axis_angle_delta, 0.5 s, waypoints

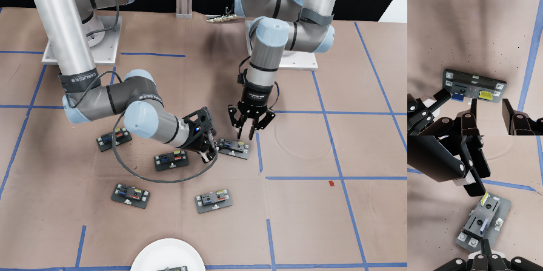R 464 110 20, -15 67 -73, 98 21 0, 0. L 440 187 58, 43 -9 -90, 6 100 -8, 32. Camera 871 14 798, -50 6 -86, 2 100 6

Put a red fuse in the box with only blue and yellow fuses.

right position: -0.1 -0.1 0.0; rotation: -0.02 0.91 -0.42 0.2; gripper: 0.0
left position: 0.6 0.8 1.8; rotation: -0.25 0.29 0.93 21.8; gripper: 3.2
